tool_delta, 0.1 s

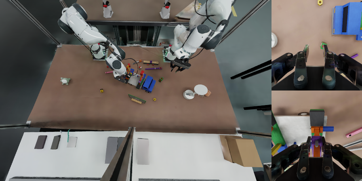R -106 890 469, 10 97 23, -90 -1 43, 27. L 352 687 419, -9 98 -19, -90 0 44, 32. Camera 1053, 0 95 31, 100 0 0

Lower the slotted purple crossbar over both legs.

R500503502500500500516 L500500500
